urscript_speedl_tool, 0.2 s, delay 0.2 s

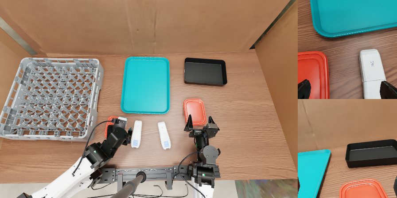R 238 748 199, 4 3 100, 99 14 -5, 93. L -138 816 166, 17 74 65, 97 -1 -25, 72. Camera 945, -1 93 37, 100 1 0

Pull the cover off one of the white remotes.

speedl(in_tool([0.000, 0.000, 0.000, 0.00, 0.00, 0.00]), a=5) # right
rq_move(2) # right
speedl(in_tool([-0.004, 0.053, 0.038, 0.17, -0.61, -0.10]), a=5) # left
rq_move(59) # left
